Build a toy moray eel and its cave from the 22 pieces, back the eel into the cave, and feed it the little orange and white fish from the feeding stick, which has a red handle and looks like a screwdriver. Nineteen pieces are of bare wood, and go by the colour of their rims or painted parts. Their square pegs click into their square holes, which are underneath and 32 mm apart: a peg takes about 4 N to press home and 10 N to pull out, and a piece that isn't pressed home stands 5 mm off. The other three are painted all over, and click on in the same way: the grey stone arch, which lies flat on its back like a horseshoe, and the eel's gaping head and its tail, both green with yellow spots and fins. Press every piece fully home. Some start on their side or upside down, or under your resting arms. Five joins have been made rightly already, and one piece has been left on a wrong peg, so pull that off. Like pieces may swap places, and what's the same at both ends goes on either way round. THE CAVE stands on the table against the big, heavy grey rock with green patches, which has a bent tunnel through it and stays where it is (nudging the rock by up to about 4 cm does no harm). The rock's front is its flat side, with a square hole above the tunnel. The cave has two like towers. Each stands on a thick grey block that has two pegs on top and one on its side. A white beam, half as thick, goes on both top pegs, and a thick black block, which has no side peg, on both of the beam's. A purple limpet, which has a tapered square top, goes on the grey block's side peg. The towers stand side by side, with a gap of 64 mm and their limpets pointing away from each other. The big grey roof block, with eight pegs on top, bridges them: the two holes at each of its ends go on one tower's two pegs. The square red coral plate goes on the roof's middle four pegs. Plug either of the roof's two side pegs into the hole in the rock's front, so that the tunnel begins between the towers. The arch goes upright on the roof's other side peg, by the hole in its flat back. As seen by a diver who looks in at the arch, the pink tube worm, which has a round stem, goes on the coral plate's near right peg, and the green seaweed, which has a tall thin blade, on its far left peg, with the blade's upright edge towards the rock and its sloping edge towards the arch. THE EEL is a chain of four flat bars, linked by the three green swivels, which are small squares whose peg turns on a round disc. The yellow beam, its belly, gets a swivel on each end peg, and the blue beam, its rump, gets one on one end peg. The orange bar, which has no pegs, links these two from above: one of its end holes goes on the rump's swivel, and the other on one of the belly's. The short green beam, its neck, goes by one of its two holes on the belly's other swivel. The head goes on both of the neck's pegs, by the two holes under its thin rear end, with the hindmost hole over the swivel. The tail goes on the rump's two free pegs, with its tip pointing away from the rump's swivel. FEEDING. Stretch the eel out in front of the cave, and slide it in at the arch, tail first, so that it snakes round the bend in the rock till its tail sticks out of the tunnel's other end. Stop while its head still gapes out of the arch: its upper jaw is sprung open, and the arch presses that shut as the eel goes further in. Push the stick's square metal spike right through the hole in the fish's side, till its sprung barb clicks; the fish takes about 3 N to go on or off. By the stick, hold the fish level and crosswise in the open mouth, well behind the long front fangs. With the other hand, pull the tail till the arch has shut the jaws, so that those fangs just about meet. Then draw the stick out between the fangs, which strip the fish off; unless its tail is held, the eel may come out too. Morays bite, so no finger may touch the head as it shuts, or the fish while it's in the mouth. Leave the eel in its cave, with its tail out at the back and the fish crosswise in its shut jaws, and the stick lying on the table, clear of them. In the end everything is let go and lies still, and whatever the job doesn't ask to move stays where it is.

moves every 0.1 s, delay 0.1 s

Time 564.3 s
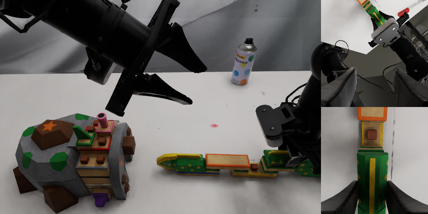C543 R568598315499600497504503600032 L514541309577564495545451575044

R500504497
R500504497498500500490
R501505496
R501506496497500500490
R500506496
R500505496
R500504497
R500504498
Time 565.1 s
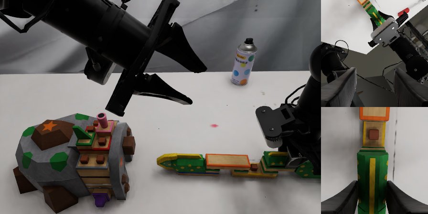C543 R568599315499600496504504600032 L514541309577564495545451575044

R500504498
R500503498
R500502498
R500502498
R500502498
R500502498
R500501499
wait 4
R501507495498500500490
R502514492496500500490
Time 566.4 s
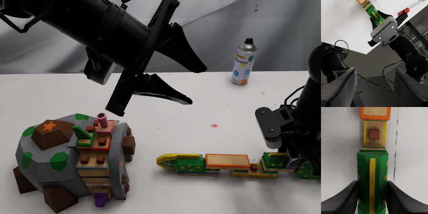C543 R568600315499600495504505600032 L514541309577564495545451575044

R502518489495500500490
R503519488495499500490
R503518488494499500490
R503516489495499500490
R503516489495499500490
R503516489495499500490
R502509495498499500490
R501502500501499500490
R501500501502500501490
R500499503503500501490
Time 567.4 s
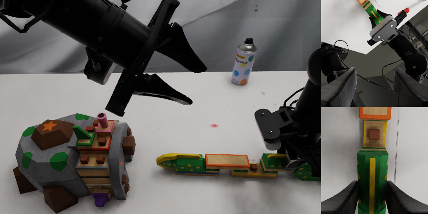C543 R568601315498600495505505600032 L514541309577564495545451575044

hold
hold
hold
hold
R492501501 L490499503500497500500
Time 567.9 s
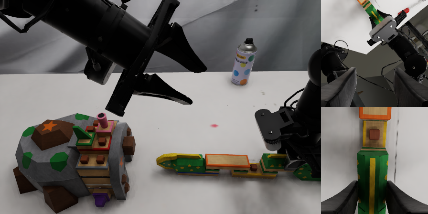C543 R568601315498600496505504600032 L514541309577564495545451575044

R483501501 L481498506500494500500
R478501502 L468497507500490500500
R473500502500499500490 L460499507499488501500
R473500502 L456500507499488501500
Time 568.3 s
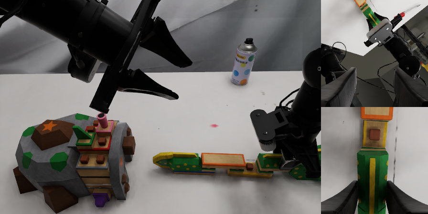C543 R564601315499600497504503600032 L506539310577563502539450578044

R473500502 L455499506500487500500
R473500502 L455499503500487500500
R473500502 L455498500500487500500
R480500502 L469500499500491500500
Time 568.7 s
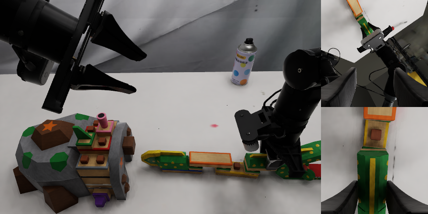C543 R557601316499600497503503600032 L491536312576563515525449582044

R477500502 L469500497500491500500
R471500502 L465499495501490500500
R475500501 L472500496500492500500
R472499502 L479501497500494500500
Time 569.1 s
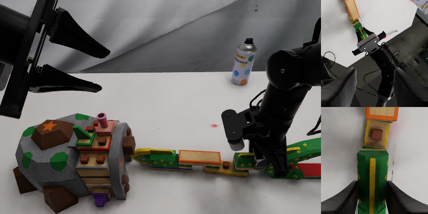C543 R552601316499600497503503600032 L482535310575562523517448583044

R469499502 L483502497500495500500
R463499503 L488503498500496500500
R462499503499500501490 L494504498
R462499502 L498505499
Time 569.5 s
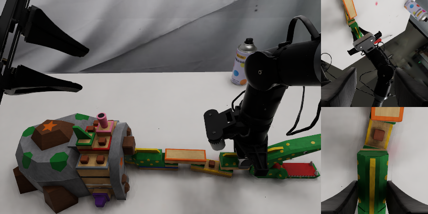C543 R543601317500600497503503600032 L477533309574561528513447584044

R462499502 L498505501
R461499502 L498504501
R461499502 L498504501
R461498502 L499504501
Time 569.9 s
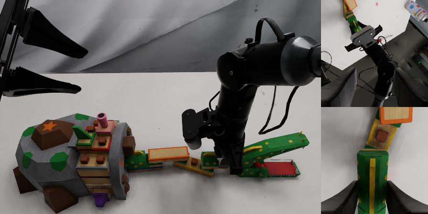C543 R532601317500600496502504600032 L476534309574561528513447584044

R463498502 L500502501
R472498501
R477498501
R479499501499500501490
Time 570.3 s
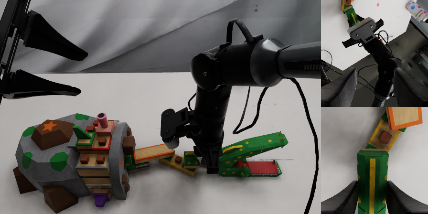C543 R523601318500600496503504600032 L476535309574562527513447584044

R479498501
R480498501
R481499500
R483499500
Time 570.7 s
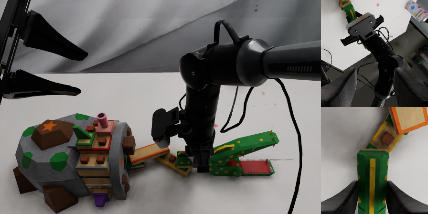C543 R519601318500600495502505600032 L476535309574562528513447584044

R484498501
R484498501
R484498500
R487498500
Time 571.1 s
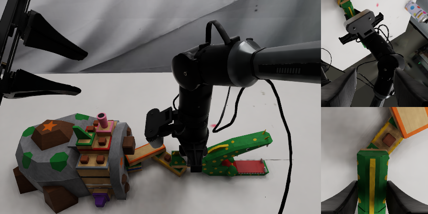C543 R516601318500600495502505600032 L476535309574562528513447584044

R490499500
R492499500
R492499500
R492498500
R493499500
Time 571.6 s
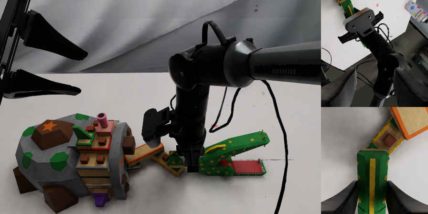C543 R515601318500600495502505600032 L476535309574562528513447584044

R494499500
R496499500
R497499500
R498499500
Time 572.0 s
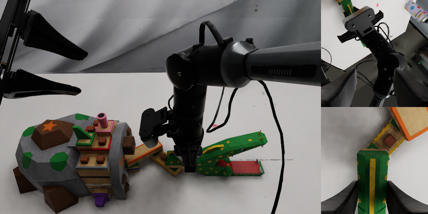C543 R514601318500600495503505600032 L476535309574562528513447584044

R498499500
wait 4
R502499494
R505500488501500501490
R509501482
R513501477
R521501482
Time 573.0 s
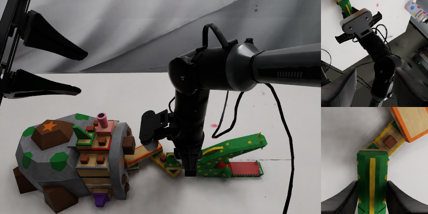C543 R514601317497600498502502600032 L476535309574562528513447584044

R526501488498501497490
R525501494498500496490
R525501499498500496490
R526501503498500496490
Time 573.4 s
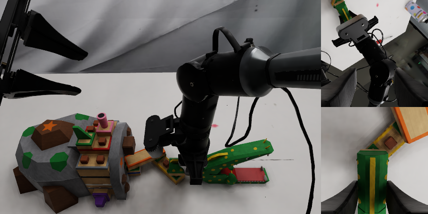C543 R515601313495600498502502600032 L476535309574562528513447584044

R527501505498500495490
R526501506499500495490
R524501506499500495490
R522501506498499495490
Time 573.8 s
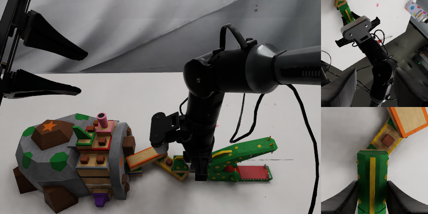C543 R518601315495600498503502600032 L476535309574562528513447584044

R521501507498499495490
R521501508499499495490
R519501506499500496490
R517501504499500496490
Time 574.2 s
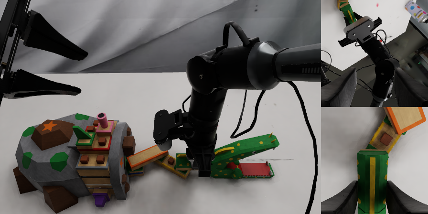C543 R519601317495600497502503600032 L476535309574562528513447584044

R516501503499500496490
R516501502499500496490
R516501502499500496490
R516501502499500496490
